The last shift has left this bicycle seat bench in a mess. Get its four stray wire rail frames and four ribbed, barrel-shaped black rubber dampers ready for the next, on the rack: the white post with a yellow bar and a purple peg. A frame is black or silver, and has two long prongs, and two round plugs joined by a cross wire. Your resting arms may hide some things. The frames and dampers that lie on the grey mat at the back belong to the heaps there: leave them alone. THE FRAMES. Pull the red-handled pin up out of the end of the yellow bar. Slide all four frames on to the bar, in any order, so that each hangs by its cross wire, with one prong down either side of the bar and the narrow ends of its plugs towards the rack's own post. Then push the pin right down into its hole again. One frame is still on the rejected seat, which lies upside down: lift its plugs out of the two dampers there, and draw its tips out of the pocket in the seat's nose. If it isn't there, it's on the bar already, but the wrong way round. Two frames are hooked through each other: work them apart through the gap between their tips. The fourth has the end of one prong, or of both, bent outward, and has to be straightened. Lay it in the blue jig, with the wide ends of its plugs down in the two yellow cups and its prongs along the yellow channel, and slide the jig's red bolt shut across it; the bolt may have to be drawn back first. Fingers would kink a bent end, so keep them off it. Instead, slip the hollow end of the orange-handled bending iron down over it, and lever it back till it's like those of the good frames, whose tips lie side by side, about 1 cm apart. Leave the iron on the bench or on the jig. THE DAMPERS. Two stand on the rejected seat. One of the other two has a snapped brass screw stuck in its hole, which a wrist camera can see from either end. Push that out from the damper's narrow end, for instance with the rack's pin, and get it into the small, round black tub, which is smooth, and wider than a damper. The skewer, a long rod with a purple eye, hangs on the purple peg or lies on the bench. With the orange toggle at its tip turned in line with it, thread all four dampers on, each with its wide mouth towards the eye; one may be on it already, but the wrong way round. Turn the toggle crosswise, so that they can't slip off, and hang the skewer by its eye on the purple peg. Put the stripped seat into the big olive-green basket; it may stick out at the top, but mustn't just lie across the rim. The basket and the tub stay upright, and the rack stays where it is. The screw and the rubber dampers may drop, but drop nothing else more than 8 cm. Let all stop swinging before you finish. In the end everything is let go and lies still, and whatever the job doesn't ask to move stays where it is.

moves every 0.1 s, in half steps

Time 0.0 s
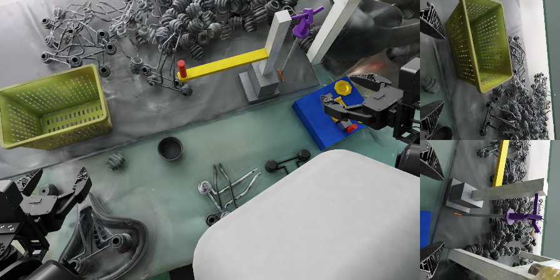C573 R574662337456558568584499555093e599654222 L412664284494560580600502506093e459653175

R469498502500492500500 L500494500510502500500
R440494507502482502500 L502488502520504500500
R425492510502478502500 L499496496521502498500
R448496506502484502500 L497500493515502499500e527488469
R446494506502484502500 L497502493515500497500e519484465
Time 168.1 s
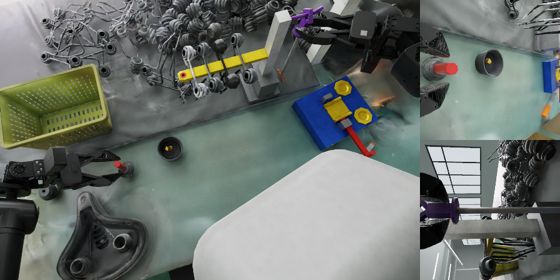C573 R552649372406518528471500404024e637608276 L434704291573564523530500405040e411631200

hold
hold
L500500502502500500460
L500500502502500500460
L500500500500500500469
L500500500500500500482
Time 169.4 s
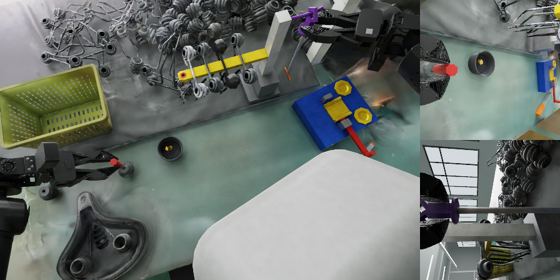C573 R555649373407521530470503405024e638605276 L434694291573564523530500405018e408627197

R513488507503498494490 L506430509
R511490506 L505452507
R511490508 L513460517500500498490
R511490506502502498490 L527454530499498496490
R513490507 L535440541
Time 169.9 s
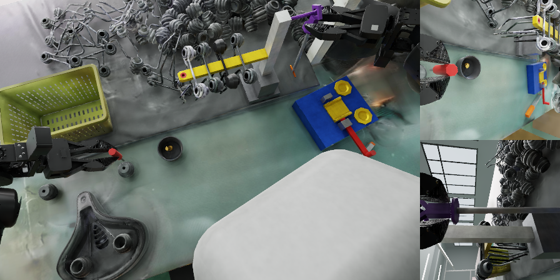C573 R558647374408524530470505405024e639604276 L437681296574564524532499405018e405623197

R509492506 L525458527502500498490
R505492505500500498490 L527460528503500496490e506510513
R509490506 L532456535e508514520
R511488506503500496490 L538442546505498497490
R507490505 L524458531
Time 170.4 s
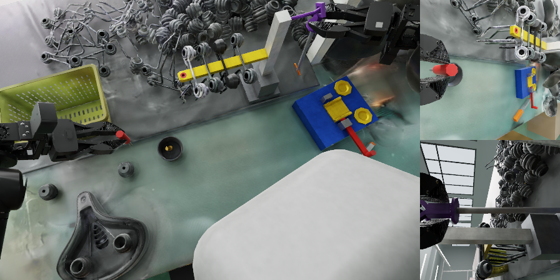C573 R560646375408526530470506405024e639602276 L445671304574562525533499406018e406625203

R509492506 L526462532503500496490
R509492506 L535458539
R513490509 L542450545503502496490
R509490506 L529466530
R509492508 L529468530
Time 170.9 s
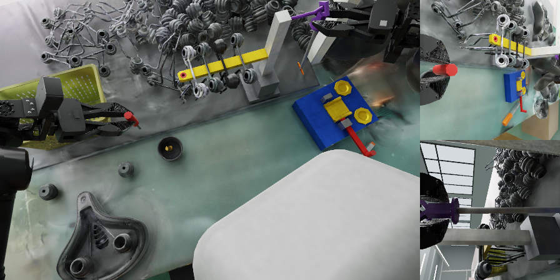C573 R562646375408526530471506405024e640602275 L452662313576560526533499406018e407626211

R513492509 L537464538
R515490509 L546454546
R507490507 L531468530502502498490
R509490496 L530470532
R515488487 L535468541
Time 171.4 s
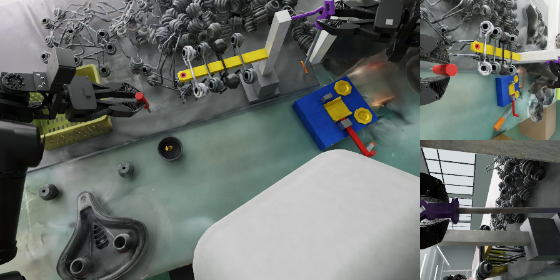C573 R565645375408526530471506405024e640601275 L460654323576560526533499406018e410626221

R520492481 L546460548500504500490
R513496486 L530472532
R512498478 L532474535500502502490
R514496468 L536474544
R519496463 L548466548499504504490
